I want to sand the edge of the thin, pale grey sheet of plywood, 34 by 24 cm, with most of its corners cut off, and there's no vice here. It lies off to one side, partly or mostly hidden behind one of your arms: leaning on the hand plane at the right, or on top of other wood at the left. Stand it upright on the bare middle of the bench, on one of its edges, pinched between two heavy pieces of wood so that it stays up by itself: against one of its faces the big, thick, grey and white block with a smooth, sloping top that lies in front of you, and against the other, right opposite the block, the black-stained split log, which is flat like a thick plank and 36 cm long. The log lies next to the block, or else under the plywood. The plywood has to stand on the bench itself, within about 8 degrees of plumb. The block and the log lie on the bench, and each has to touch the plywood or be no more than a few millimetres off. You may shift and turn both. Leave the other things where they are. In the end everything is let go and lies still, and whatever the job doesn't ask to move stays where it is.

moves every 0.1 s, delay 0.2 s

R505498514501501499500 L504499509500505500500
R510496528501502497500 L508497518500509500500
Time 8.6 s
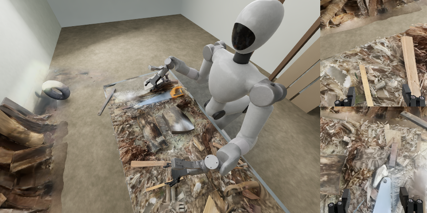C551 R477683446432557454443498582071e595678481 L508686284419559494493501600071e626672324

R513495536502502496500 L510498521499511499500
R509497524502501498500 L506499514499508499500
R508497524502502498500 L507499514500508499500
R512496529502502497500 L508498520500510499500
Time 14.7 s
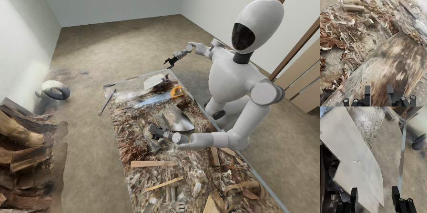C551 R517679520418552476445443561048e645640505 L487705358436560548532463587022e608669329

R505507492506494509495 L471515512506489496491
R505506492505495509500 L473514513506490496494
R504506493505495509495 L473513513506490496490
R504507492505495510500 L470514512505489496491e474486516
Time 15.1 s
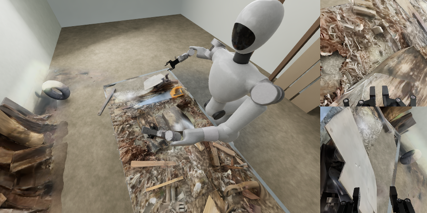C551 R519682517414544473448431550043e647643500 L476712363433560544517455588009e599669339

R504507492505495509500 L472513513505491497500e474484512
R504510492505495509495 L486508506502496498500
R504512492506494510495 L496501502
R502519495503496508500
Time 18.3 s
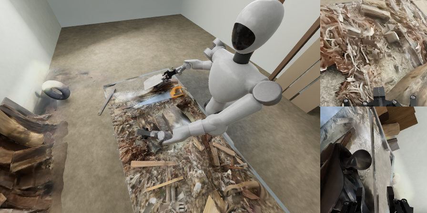C551 R511704508411528465460414532035e637658496 L463730369428558539514457589000e581657346

R499499499500500500478 L512502508504504498500
L514504509504505498500
L516506511505505498500
L517507512505505497500
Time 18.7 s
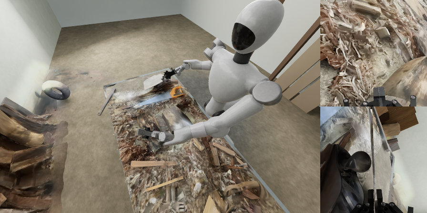C551 R510704508411528465460414532004e636659497 L466729371431556546518453586000e584659344

L513508509503503497500e503501493
L513508509502503497500e503501493
L513508508501504498500
L514508509503504497500
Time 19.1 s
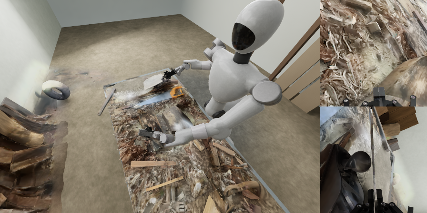C551 R510704508411528465460414532004e636659497 L469729374433553551521447582000e585660341

L512509508502503497500
L511509507501502497500
L512509507502503497500
L513509508502503497500
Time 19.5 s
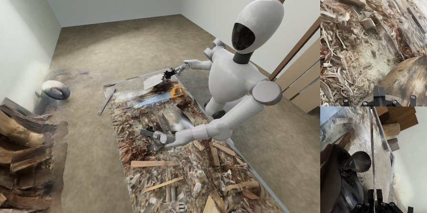C551 R510704508411528465460414532004e636659497 L471728375435553555524446581000e586660340

L513509507502503497500
L512509507502502497500
L510510505501501497500
L509510505
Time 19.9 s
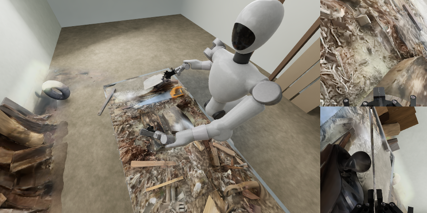C551 R510704508411528465460414532004e636659497 L473728376436552557525444579000e586660340

L509510505
L509510505
L509510505
L509510505
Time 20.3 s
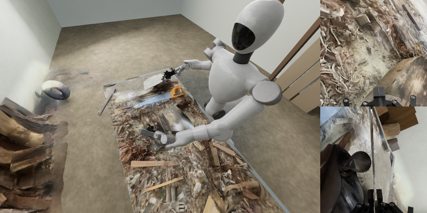C551 R510704508411528465460414532004e636659497 L473728376436551557525444579000e586660340

L509510505
L509510505
L509510504
L509510504
L509510505
L509510505
L509510505
R498485497 L503508500497501496500
R496471495 L498506495493500494500
R497474500 L498505495493499495500
R497474501 L497503494495499497500
R495468498 L496504493495499498500
R495474500 L497502495496499499500
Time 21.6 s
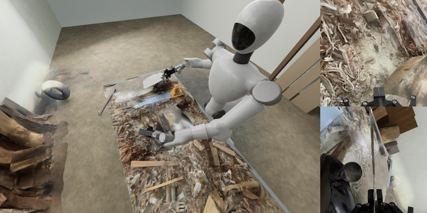C551 R509696505411529464459414532004e638656498 L472730374439559553521448583000e585658340

R494482491505499497497 L499504497497500498500
R490483481507498494497 L500509495496500498500
R491481481506497497497 L499507496496500498500
R491487480506497496497 L502502501
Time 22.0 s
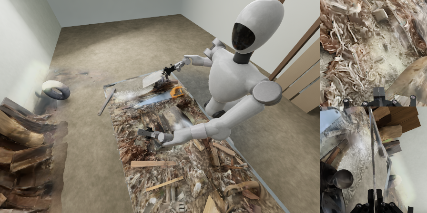C551 R507689501413534464455415529004e640653499 L471732371440564548519453586000e583657340

R489491475508498493497 L504500503
R488488471508496493497 L507502504
R488487470508496494497 L507504503
R486486469509496494497 L507505505
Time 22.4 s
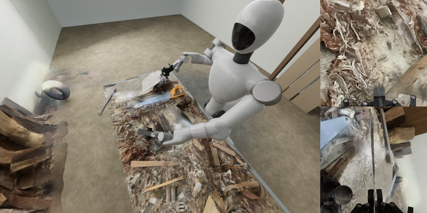C551 R504685490419545464446418518004e637652504 L472733371440566546518455588000e583657340

R486486469508496494497 L508507505
R485485470508496494497 L510507506503501498500e504502494
R485486469509495494497 L512508507504502498500e504501494
R485485469509495495497 L513509505501503497500
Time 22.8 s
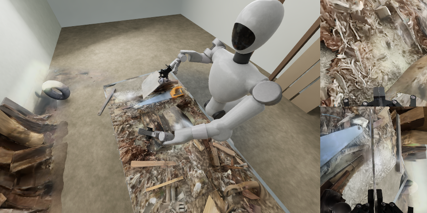C551 R500683477427559466435424506004e628651511 L472732371439564546518454587000e585659339

R485485469509496495497 L514509505502502496500
R484485468509496494497 L515509506502502496500
R484484469509495495497 L515509506503503497500
R483483470509495495497 L515509506503503497500
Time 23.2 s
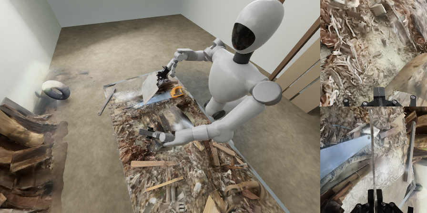C551 R497680464437572469426433494004e609648520 L474732372441563549519452585000e586659337

R482484470509496494497 L515509506503502496500
R481482472509496496497 L514509506503502496500
R483480473508497497497e434452497 L511508505502502497500
R485479471508497496497e440478483 L509508504
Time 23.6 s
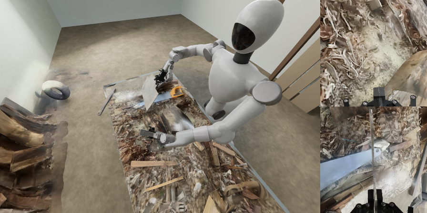C551 R494678450450583473419445481004e582638526 L477732373443562553521448583000e587659336

R484477473507498497497e448498474 L508508504
R488475465505498496497e446494469 L508508504
R494475458504497494497e445474470 L508508504
R495476462504498495497e451463473 L508508504
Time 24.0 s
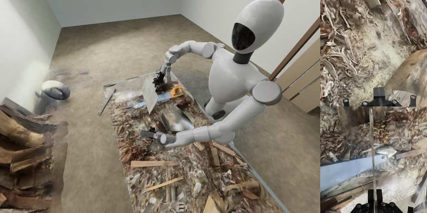C551 R494677441461590480415456471004e562629521 L477732373443562554521447582000e587659336

R499476463504499495497e456458472 L508508504
R503476463503499495497e461458471 L508508504
R504477463502499496497 L507507503
R503479465502499497497 L507507503e501499496
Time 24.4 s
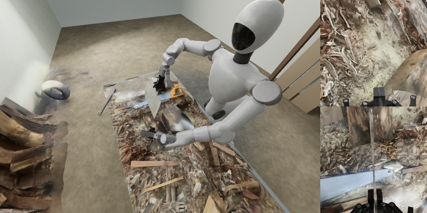C551 R498674427474595484411470466004e546621511 L477732373443562554521447582000e587659336

R508484465501499495497 L507507503e501499496
R510486466501499494497 L507507503
R510488466502499494497 L507507503
R511489466502499494497 L507507503
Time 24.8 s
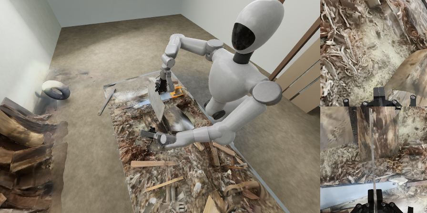C551 R503670414484598487410480462004e535609499 L478732373443562554521447582000e587659335

R510488468501499494497 L506507503
R504491479501500497497 L506507503
R502493483501501498497 L506507503
R504494483500501497497 L506507503
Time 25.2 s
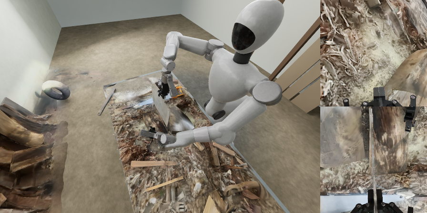C551 R509667402495599490409491459004e529602487 L478733373444562554521447582000e587659335

R504494483500500497497e497484483 L506507503
R503495486e499483485 L506507503
R499493489500501500497 L506507503
R499494491 L506507503
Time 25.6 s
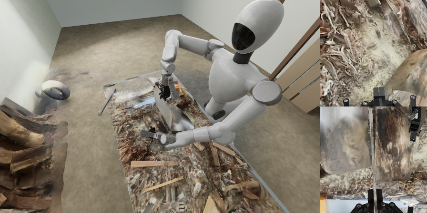C551 R512666396501600492409497458004e527597480 L478733373444562554521447582000e587659335

R499496492500501499497 L506507503
R500496492e501486491 L506507503
R500496492500501499497e502483491 L506507503
R497494493500500500497 L506507503
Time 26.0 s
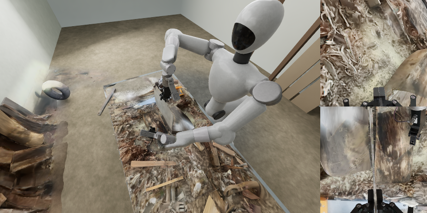C551 R514666393503600493409499458004e527594476 L478733373444562554521447582000e587659335

R498495493 L506507503
R499496496 L506507503
R498497498e502492499 L506507503e500499497
R497497498e502493499 L506507503e500499497
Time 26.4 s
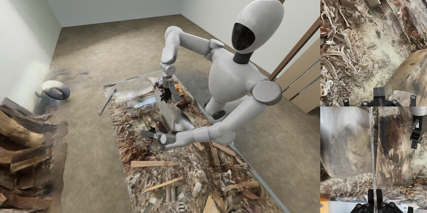C551 R514665391504600494410501457004e527590473 L478733373444562555521447582000e587659335

R495496499 L506507503
R496496498 L506507503
R498498499 L506507503
R499499500 L506507503
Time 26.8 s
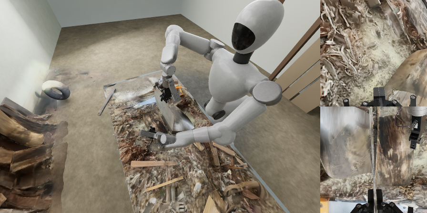C551 R514665391504600493410500457004e528589473 L478733373444562555521447582000e586658334

L506507503
L506506503
L506506503
L506507503
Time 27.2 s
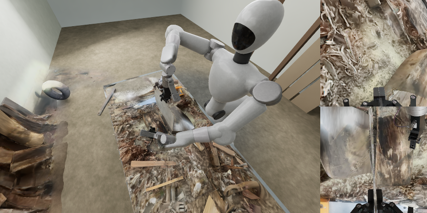C551 R514664391504600493409500458004e528589473 L478733373444562555521447582000e586658334

L506507503
L506507503
R498505499500502500497 L506507503
R497509499500503500497 L506506503
R499513499 L506506503
R501515499500501499497e500496496 L506507503
R502516499e501494495 L506507503
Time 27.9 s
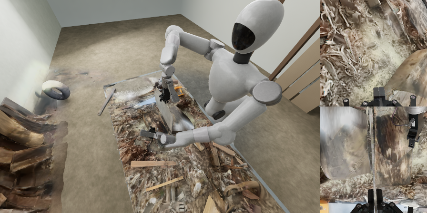C551 R513666391503600493408500460004e528590473 L478733373444562554521447582000e586658334

R499514501 L506507503
R501514500 L506506503
R503517500 L506506503
R503519501 L506507503
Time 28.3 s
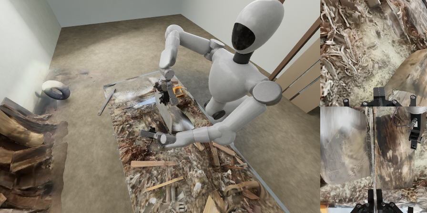C551 R513672390503600492408500461004e527589472 L478733373444562555521447582000e586658334

R503519501e499503497 L506507503
R503519501e499502497 L506507503
R502515500 L506507503
R503511500500498500497 L506506503
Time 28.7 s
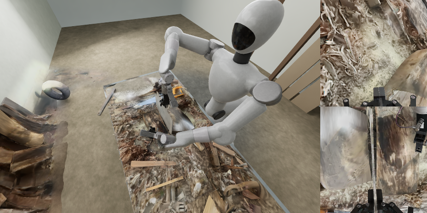C551 R513679391503600492408500461004e527592471 L478733373444562555521447582000e586658334

R504510500 L506506503
R502509500 L506507503
R501508500 L506507503
R501507500 L506507503
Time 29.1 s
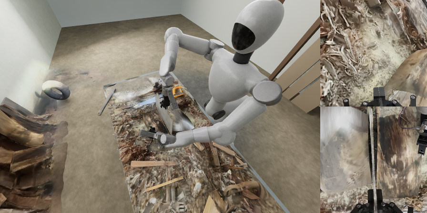C551 R514683391503600492408500460004e526593471 L478733373444562554521447582000e586658334

R501506500 L506506503
R501507500e500497496 L506506503
R501508500e500497496 L506507503
R500506501 L506507503
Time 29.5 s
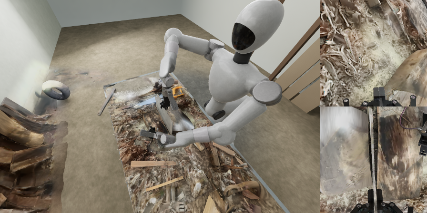C551 R514685391503600492408500460004e526594471 L478733373444562554521447582000e586658334

R501506501 L506507503
R501506501 L506506503
R501506501 L506506503
R501506501 L506507503
R501506501 L506507503
R501506501 L506507503
R501506501 L506506503
R501506501 L506506503
R501506502 L506507503
R501506502 L506507503
R501506501 L506507503
R501506501 L506506503
R501505502 L510506504
R502504502 L513507505
R501504502 L511507505
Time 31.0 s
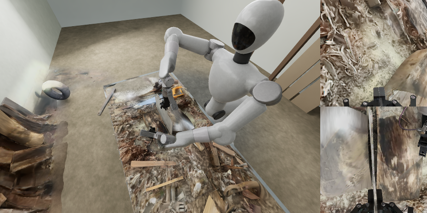C551 R514685390503600492408500460004e526593470 L478733373444562554521447582000e587658334

R501503502 L510506504
R501502502 L512506505
R501502502 L512506505
R500502501 L511507504
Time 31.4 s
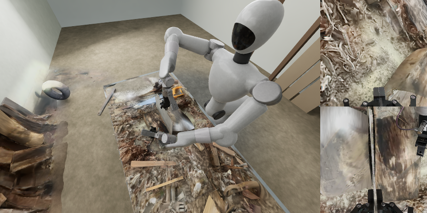C551 R514685390503600492408500460004e526593470 L480733374443562554521448583000e589659332

R500502501e501494496 L511508505
R500502501e501493496 L512508506
R499502501 L513509506
R500502501 L512509507501501497500
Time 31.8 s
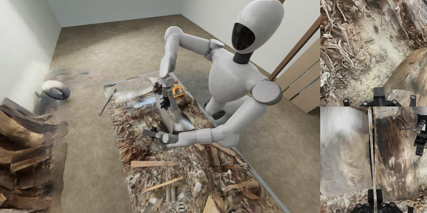C551 R515685391504600492408500460004e527592470 L481732374443562554521448583000e591660331

R500502501 L512510507501501497500
R500502501 L512510507501502497500
R500502501 L511509507501502497500
R500502501 L511509507501502497500
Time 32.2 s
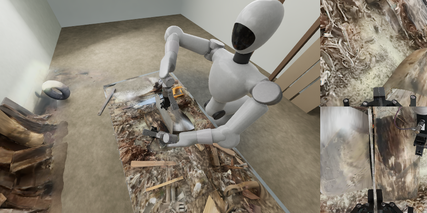C551 R515685391504600492409500460004e527591470 L481732374442562553521448583000e592661331

R500502501 L511510507500502497500
R500502501 L511510507500502497500
R500502501 L511509507501502497500
R500502501 L511509507501502497500
R500502501 L511510507501502497500
R500502501 L511509507501502497500
R500502501 L511510507500502496500
R500502501 L511510507500502496500
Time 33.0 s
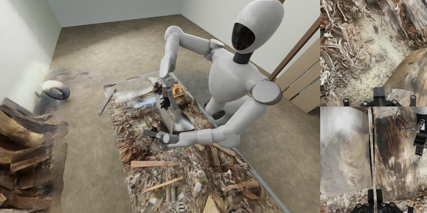C551 R515685391504600492409500460004e527591470 L481732374442561553521448583000e592661331

R500502501500500500521 L512509506500502497500
R500502501500500500521 L512509505500502497500
R501501501500500499517 L513510504501501497500
R502499499 L512510503501501497500
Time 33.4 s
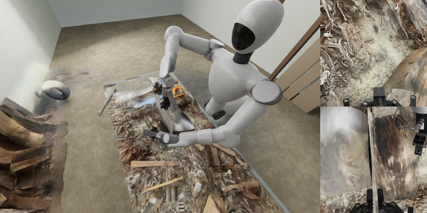C551 R514686391503600492409500460013e527591470 L481732374442562553521448583000e592661331

L512510503500501497500
L512510502500501497500
Re501494497 L511510502500501496500
Re501495497 L511510503500501496500
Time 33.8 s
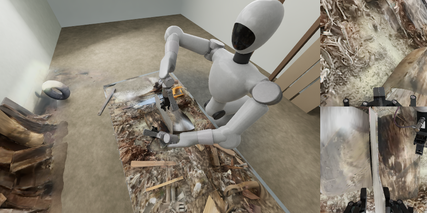C551 R515686391504600492409500460023e527591470 L482732374442562554521448583000e593661330

L510510503500501497500
L510510503500502497500
L510510503501502497500
L510510503500501497500
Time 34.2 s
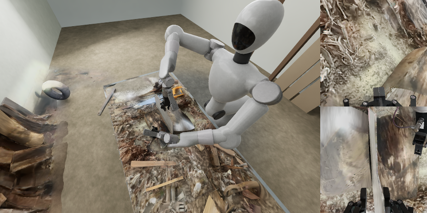C551 R514685391504600492409500459024e527590469 L482732374442562554521448583000e593661330

L510510503499501497500
L510510503500501497500
L510510503500501497500
L510510503500501497500
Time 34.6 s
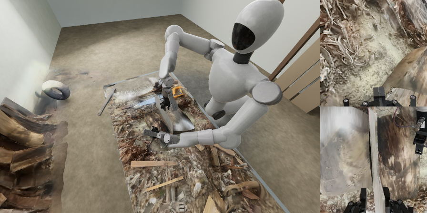C551 R515686391504600492409501460024e527590469 L482732374442562554521448583000e593661330

L510510503500501497500
L510510503500501497500
L510510503500501497500
L507508502500501497500
L504506501500501497500
R500500500500500500526 L503504500500501497500
R500500500500500500526 L501503499
R500500500500500500517 L500501499
L499500498
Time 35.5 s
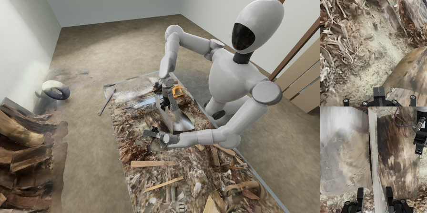C551 R515686391504600492409500459039e527590469 L482732374444562554521447582000e592661330

L497498498
Re501495497 L495496498
Re501495497 L495495500
L496496501
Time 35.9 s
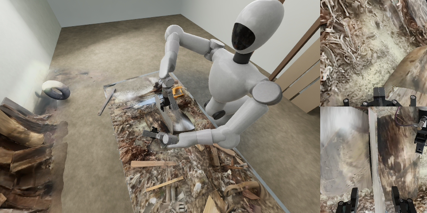C551 R515686391504600492409501460049e527590469 L482733373445564554520447582000e591660330

L498497501
L498497500
L498497500
L498497500
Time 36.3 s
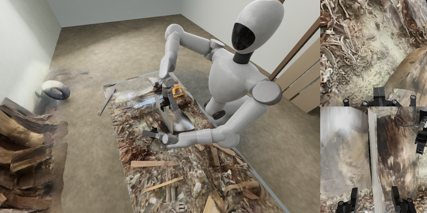C551 R515686391504600492409500459049e527589469 L482732373445564554520447582000e591660330

L498497500
L498498499
L499499499
hold
hold
